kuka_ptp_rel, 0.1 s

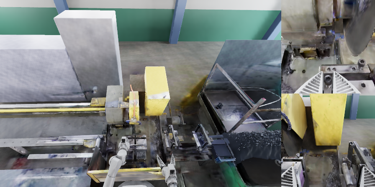R joints -128 3 9 -163 6 -17 6, 334 -260 534, 92 0 -38, 0 -100 -1, 119. L joints 56 3 18 -124 -25 63 35, 564 94 388, 77 -2 -64, -3 -100 0, 16. Camera -42 -15 1678, 70 -4 -71, -4 -100 2

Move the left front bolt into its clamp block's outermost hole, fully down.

L: PTP_REL {A1 -0.46, A2 4.02, A3 -0.79, A4 -0.38, A5 -1.34, A6 -0.08, A7 -4.62}
L: GRIP(10.5)
